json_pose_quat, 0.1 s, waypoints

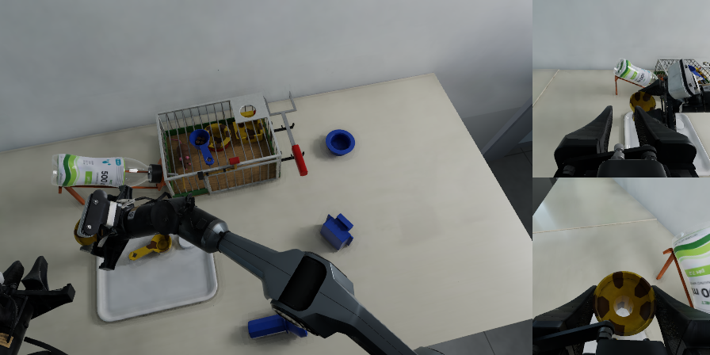R 400 243 143, 24 82 -51, 96 -26 3, 72. L 303 298 259, 89 0 -46, -1 -100 -1, 32. Camera 68 -40 864, 46 -10 -88, -21 -98 0
{"right": {"position": [0.400, 0.243, 0.143], "rotation": [0.289, -0.688, -0.533, -0.399], "gripper": 0.072}, "left": {"position": [0.303, 0.298, 0.259], "rotation": [0.001, -0.855, 0.005, -0.518], "gripper": 0.032}}

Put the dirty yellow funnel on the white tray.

{"right": {"position": [0.398, 0.244, 0.137], "rotation": [0.289, -0.693, -0.531, -0.393], "gripper": 0.057}, "left": {"position": [0.303, 0.298, 0.258], "rotation": [0.002, -0.857, 0.011, -0.516]}}
